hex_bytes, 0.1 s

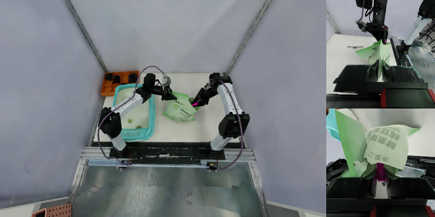R 181 736 441, -59 81 5, 68 53 -50, 20. L 60 690 469, 98 13 -12, -10 -15 -98, 10. Camera 970, -3 87 49, 100 3 0

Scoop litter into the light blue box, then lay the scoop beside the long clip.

8058058018008007F8FFF800800800800800800FEC
